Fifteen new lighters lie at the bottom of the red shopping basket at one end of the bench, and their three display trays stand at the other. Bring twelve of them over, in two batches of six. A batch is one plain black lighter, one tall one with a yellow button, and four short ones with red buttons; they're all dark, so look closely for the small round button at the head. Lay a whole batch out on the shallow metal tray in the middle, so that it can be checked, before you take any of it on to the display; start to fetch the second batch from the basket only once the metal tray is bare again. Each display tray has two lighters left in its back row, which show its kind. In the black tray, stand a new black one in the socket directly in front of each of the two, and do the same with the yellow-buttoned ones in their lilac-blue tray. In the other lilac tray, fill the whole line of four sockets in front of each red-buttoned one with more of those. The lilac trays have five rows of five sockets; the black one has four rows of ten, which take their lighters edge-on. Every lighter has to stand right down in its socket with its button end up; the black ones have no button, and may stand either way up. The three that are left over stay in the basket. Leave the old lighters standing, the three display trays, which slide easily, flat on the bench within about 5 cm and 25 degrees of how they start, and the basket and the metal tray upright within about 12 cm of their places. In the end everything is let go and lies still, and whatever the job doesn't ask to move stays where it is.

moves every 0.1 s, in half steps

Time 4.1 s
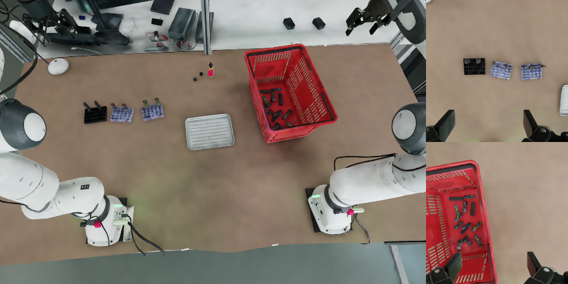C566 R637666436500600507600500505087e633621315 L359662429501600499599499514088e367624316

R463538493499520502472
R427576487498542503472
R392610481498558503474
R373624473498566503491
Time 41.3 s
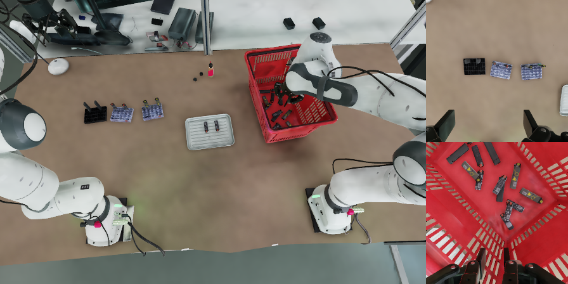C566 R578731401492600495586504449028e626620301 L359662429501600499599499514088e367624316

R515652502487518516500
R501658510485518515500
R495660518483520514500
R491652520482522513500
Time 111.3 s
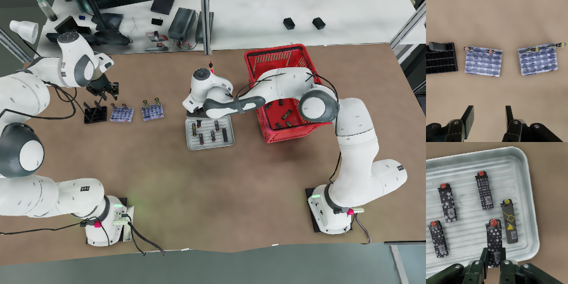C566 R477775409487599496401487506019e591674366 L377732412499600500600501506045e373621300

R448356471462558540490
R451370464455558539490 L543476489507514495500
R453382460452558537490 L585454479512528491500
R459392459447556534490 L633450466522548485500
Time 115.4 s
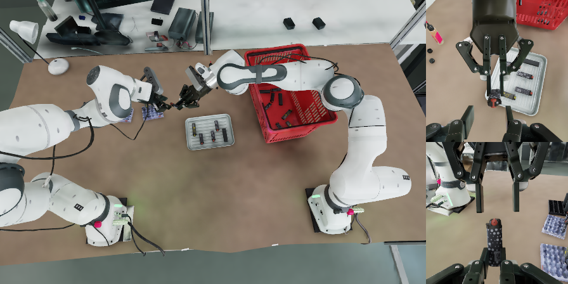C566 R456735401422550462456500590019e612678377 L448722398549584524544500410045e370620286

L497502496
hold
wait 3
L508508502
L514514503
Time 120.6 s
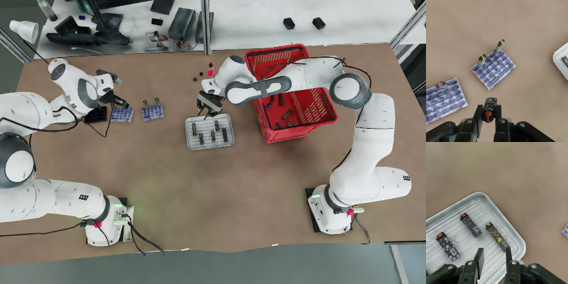C566 R483763404454585474419471551033e615668374 L391742410530593521587483453020e369620294

R593580531561436456500 L340562553467454509490
R587570532557434454500 L339564555465454510490
R579558535551432453500 L355572559465454510490
R570548539548432451500 L372582562466454511490
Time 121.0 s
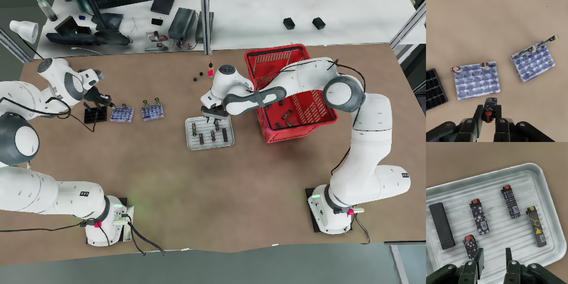C566 R495778404482597486402483511033e608666371 L366749415522596514596480481020e367622307

R554540543540444461500 L405592564475468509490
R542536544532456467500 L433602563482482508490
R530528544525470480500 L459600557485494506490
R524524543518482487500 L474592554491496504490
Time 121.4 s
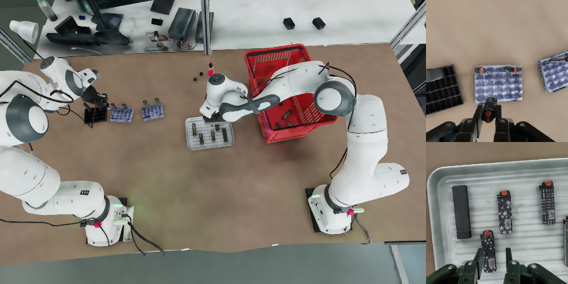C566 R500786404497600494400497491033e602667369 L357760421519598508598481492020e366626321

R516512541516488493500 L483576548495498504490
R510504540512492495500 L488560542
R506500535512492495500 L493542533
R504498534511492497500 L496528528
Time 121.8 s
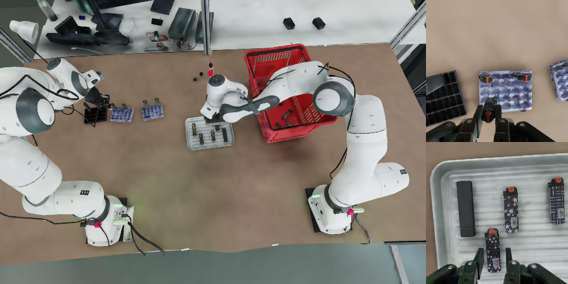C566 R502787405499600495401498489033e601667369 L356767424518598507598483492020e365629328

R502498533511494497500 L496522523
R502498533511494497500 L496518520
R502498529511494497500 L495520518
R501498519508496498500 L496520516
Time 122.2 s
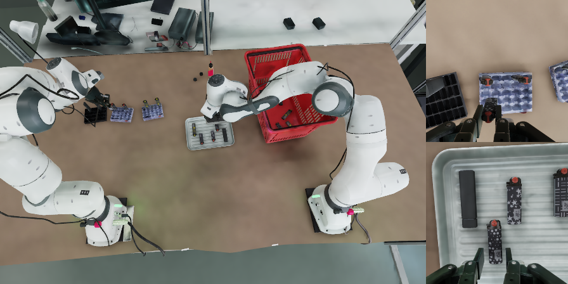C566 R502787409500600499401500487033e601667368 L356767425518598507598483492020e365630329

R500498509 L496520516
L498518512
L500512509
R503496499 L500504504
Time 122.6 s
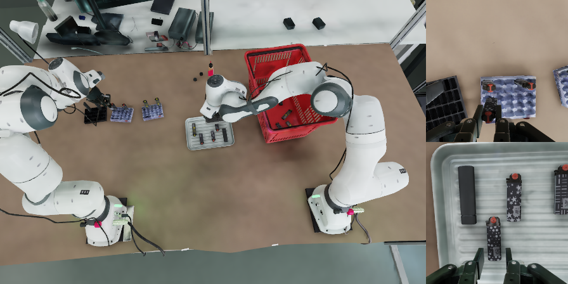C566 R501787410500600500401500486033e600667368 L355770427518598507598483493020e365631332

R504498500
R504496500 L501492498
R503496499 L500492496
R503496499 L501494494
R503496499 L501494494
R503496499 L501494494
R504496497 L501494494
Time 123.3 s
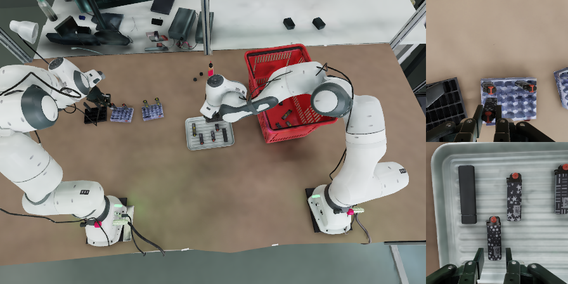C566 R502787410500600500401500486033e600667368 L355770428518598507598483493020e365632332

R504498497 L501494494
R504500497 L501494494
R505500496 L501494494
R505502496 L501494494
R505502496 L501496494
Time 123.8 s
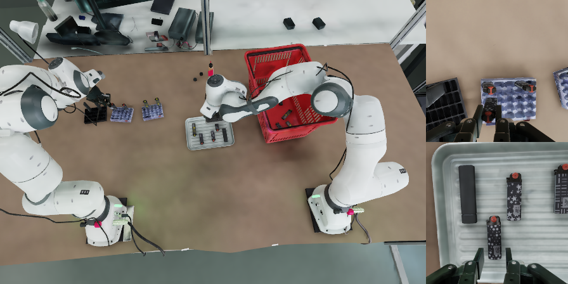C566 R502787410500600500401500486033e600667368 L355770428518598507598483493020e365632332

R504500497 L501498494
L501500494
L500500496
hold
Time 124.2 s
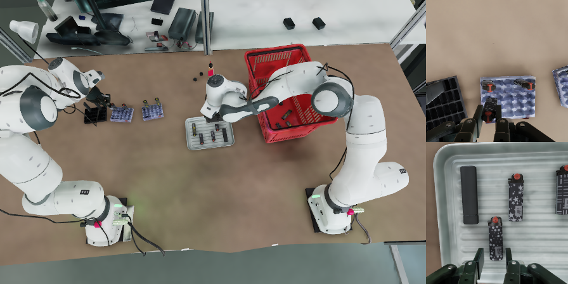C566 R502787410501600500401501486033e600667368 L355769427518598507598483493020e365631331

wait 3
R497504498 L499508506
R496508500 L499514513503500499490
R496514500 L498520515
R496518500 L499526518
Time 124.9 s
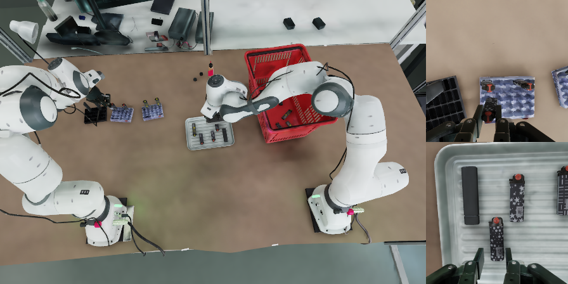C566 R503787410501600500401501486033e600666368 L356769427518598507598482494020e365631331

R495522502 L497532517
R493522501 L497536517
R490522501 L497540517
R486522501 L496540516
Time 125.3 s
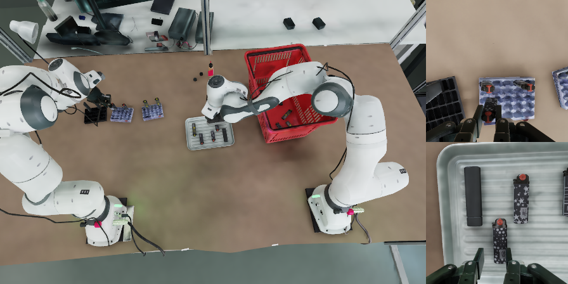C566 R504788409502600500401502486033e601666368 L356770427519598508598482494020e365632332

R485520503 L496538516
R483518502 L496536516
R483518502 L496534516
R483518502 L496532516
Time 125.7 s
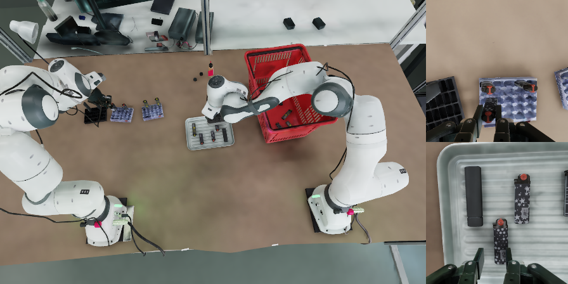C566 R504788409502600500401502486033e601667368 L356773427519598508598482494020e365632333

R483518502 L496530516
R483516502 L496530516
R486514501 L494528515
R489508503 L493528517
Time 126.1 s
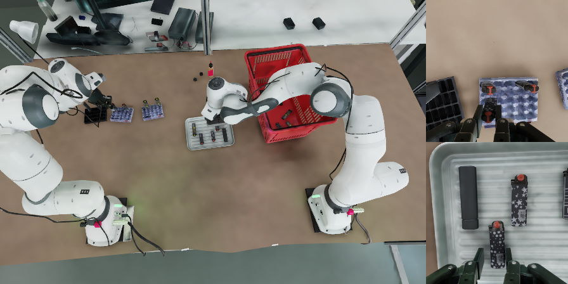C566 R503790409501600500401501486033e600668368 L356773427519598508598482494020e365633334

R492502507 L493526517
R493498508 L491526516
R497498505 L490526517
L490526517
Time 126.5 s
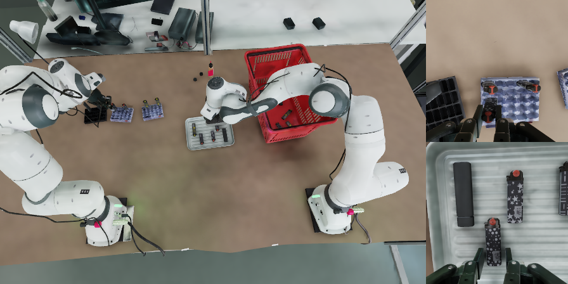C566 R501791410500600500401500487033e599669369 L355774427519598508598482494020e364633334

L489526519
R504500497 L489526519
R504500497 L491526520
R504500497 L491526520
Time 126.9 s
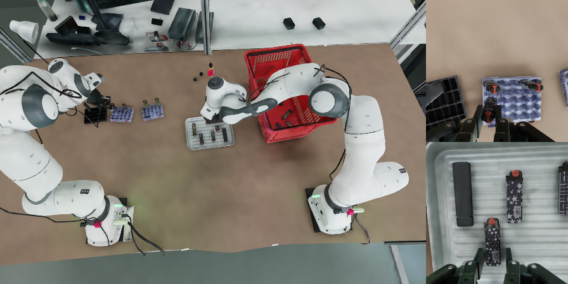C566 R501791410500600500401500486033e599669369 L354774427519598508598482494020e364633334

R504500497 L493528521
R504500500 L495530522
R504498500 L497532521
R503498499 L497532521
L497530521
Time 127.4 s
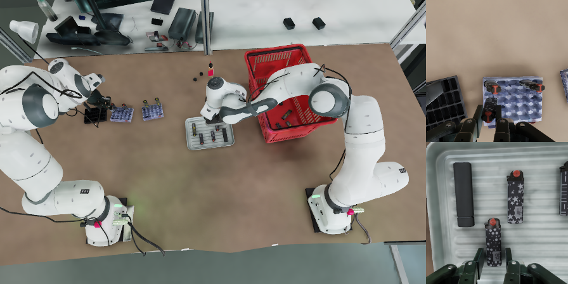C566 R502791410500600500401500486033e599669369 L354775427519598508598482494020e364633334

L497528521
L495526522
L495524522
L496522520
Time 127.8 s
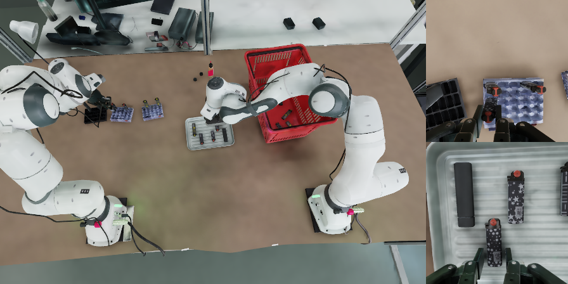C566 R502791410500600500401500486033e599669369 L354775428519598508598482493020e364634335

L497522514
L497522510
L499522506
L498522503
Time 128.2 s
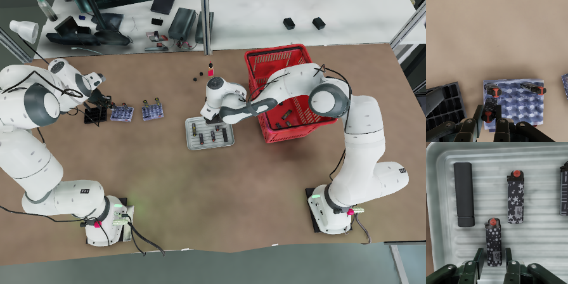C566 R502791410500600500401500486033e599669369 L354775429519598509598482493020e364634336

L498522503
L497522501
L497522501
L498522499
L498522499
L498520499
L498520499
L498520499
L498516499
L498510499
L497506498
L497500498
L497496498
L497492498
L495486497
L495482497
L495476497
L495472497500500500490
L497468496
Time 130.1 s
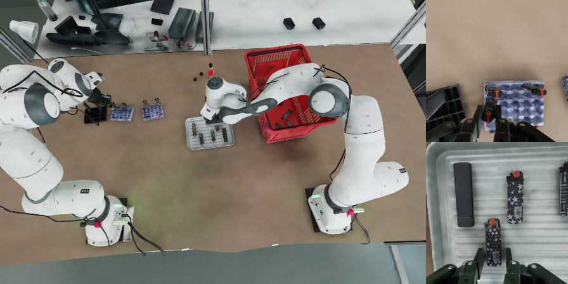C566 R502791410500600500401500486033e599669369 L354775430518598510598482493020e364634336

L499464493
L507462492
L514458492497502501490
L514460487
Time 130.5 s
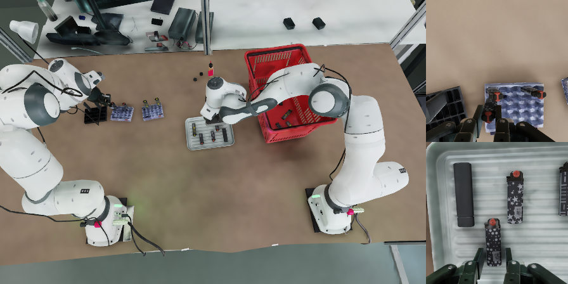C566 R502791410500600500401500486033e599669369 L354774431519598510598482492020e364634336

L512462486
L510464483
L508464482
L508466482
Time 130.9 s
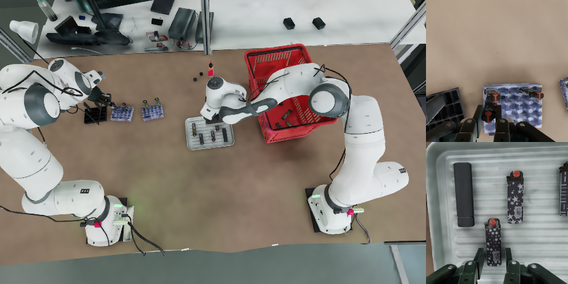C566 R502791410500600500401500486033e599669369 L354774432519598510598482492020e364634336

L508466482
L504468484
L502476485
L499488486
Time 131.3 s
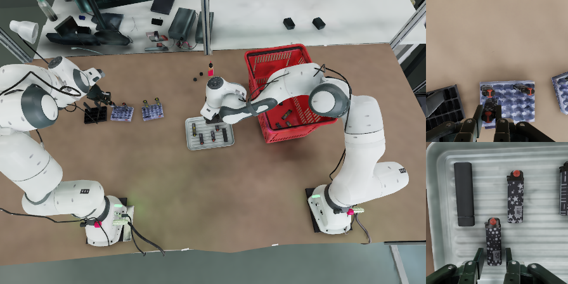C566 R502790410500600500401500486033e599669369 L356769431519598509598482492020e364632333

L497500489
L497506494
L497508498
L498506503
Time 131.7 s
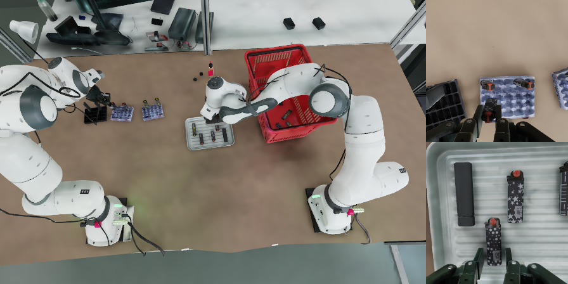C566 R502790410500600500401500486033e599669369 L355769429519598508598482492020e365631332

L499504506
L498502508
L498502508
L498502508
L498502508
L498502508
L499502506
L499504506
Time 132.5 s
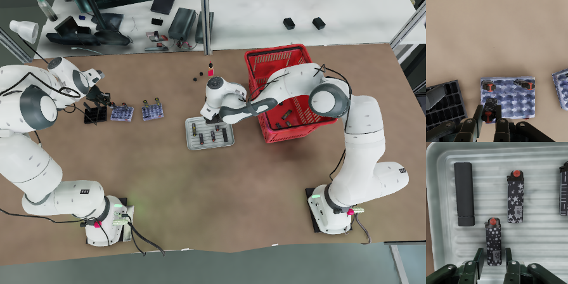C566 R502790410500600500401500486033e599669369 L355769429518598509598482492020e365632332

L500504504
L500504504
L501510507
L500514512503500499490
L501522514
L502526513
L505528512
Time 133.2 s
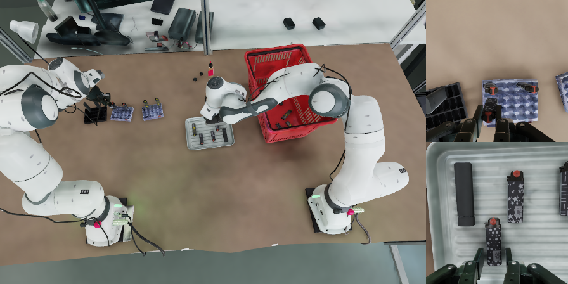C566 R502790410500600500401500486033e599669369 L355771430517598509598484492020e365632333

L506526510
L506522510
L507520508
L505516507
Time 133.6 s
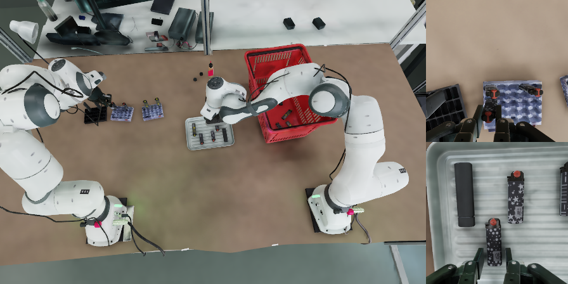C566 R502790410500600500401500486033e599669369 L354774430516598509598484492020e364634335

L506514506
L506514506
L506512506
L506512506
